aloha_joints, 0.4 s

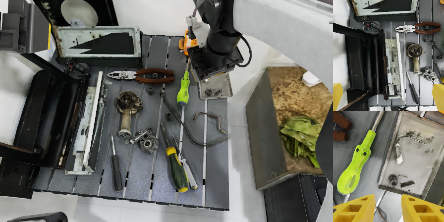R joints 25 117 95 -57 0 0, 395 -42 87, 18 9 -98, 43 -90 0, 25. L joints 12 77 98 -85 7 11, 273 270 310, 46 -2 -89, -1 -100 2, 94. Camera 48 3 555, 45 9 -89, 10 -99 -5
[0.215, 1.342, 1.716, -1.479, 0.119, 0.194, 1.00, 0.445, 2.044, 1.663, -0.994, 0.007, 0.003, 0.27]

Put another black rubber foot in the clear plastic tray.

[0.215, 1.342, 1.716, -1.479, 0.119, 0.194, 1.00, 0.576, 2.312, 2.065, -1.164, 0.063, 0.363, 0.26]
